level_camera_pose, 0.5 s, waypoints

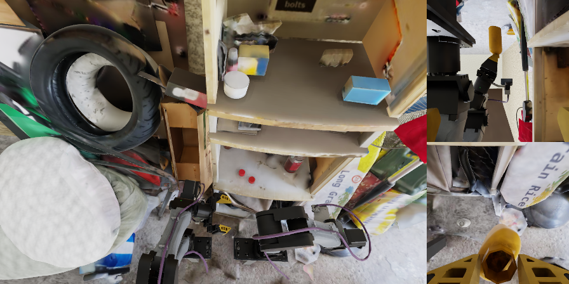R 397 944 194, 15 89 43, 99 -12 -8, 25. L 45 876 225, 92 39 -5, 6 -1 100, 91. Camera 1482, -1 84 54, 100 1 0
R599736298515589543599488492025 L511719306592539495506499600091

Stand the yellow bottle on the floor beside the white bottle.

R605788298522585547597484485000 L511719306592539495506499600093
